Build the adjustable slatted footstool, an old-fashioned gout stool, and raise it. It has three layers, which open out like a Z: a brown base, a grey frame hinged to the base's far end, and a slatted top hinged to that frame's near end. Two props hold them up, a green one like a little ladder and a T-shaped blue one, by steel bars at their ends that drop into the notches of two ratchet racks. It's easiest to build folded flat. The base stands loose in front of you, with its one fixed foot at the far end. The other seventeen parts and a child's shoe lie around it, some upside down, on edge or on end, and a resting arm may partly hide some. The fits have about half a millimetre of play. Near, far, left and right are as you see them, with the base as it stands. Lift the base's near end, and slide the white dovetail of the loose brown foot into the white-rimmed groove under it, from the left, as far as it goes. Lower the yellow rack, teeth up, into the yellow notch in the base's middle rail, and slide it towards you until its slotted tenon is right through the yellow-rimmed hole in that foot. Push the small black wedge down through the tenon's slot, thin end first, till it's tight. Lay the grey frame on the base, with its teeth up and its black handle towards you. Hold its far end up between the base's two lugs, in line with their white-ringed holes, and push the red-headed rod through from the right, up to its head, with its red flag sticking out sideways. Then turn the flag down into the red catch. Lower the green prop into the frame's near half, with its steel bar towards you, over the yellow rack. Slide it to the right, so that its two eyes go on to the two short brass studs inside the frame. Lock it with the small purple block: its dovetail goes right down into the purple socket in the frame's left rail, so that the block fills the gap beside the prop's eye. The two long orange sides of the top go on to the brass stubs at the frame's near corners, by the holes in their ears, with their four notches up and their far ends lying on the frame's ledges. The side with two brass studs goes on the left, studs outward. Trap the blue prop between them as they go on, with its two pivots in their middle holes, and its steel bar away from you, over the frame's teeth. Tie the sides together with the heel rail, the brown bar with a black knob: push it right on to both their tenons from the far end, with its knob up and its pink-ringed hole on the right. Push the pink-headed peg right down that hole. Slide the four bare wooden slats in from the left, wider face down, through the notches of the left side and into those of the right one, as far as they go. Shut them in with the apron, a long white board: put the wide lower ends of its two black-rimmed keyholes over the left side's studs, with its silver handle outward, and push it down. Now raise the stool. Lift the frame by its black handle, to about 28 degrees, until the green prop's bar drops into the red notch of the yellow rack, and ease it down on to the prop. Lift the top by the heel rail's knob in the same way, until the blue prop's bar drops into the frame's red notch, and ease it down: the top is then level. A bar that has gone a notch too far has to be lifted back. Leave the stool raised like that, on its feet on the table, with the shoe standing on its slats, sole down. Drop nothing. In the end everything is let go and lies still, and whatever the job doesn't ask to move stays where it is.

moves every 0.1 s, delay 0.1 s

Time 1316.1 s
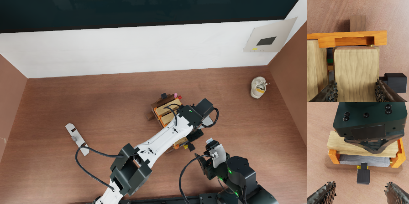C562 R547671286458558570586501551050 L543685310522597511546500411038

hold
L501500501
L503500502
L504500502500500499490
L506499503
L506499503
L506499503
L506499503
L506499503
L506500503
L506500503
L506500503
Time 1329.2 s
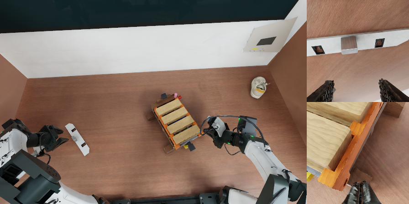C562 R560693315439564546561501579000 L390698310529588538435489575048

L511520499497497492500
L510518499498499493500
L510518499498499493500
L510518499498500493500
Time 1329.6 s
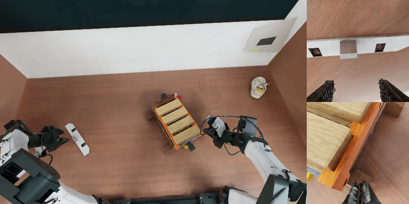C562 R560693315439564546561501579000 L390699310530588538433491573048

L508515499498500494500
L506510500499500496500
L503504500
hold
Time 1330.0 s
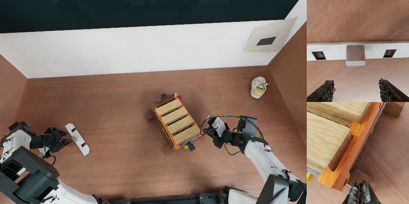C562 R560693315439564546561501579000 L392702310534587537432496573048

hold
hold
R498500499
R496500498
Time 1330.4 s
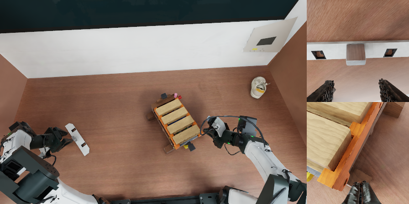C562 R560693315439564546561501579000 L392703310534586537432496573048

R494500497
R493501497
R494502497
R494502496
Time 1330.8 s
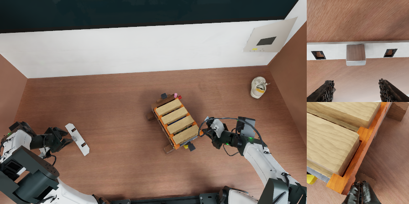C562 R557692314438563546560500580000 L392703310534586537432496573048

R495502497
R496503497
R497503498
R498504498
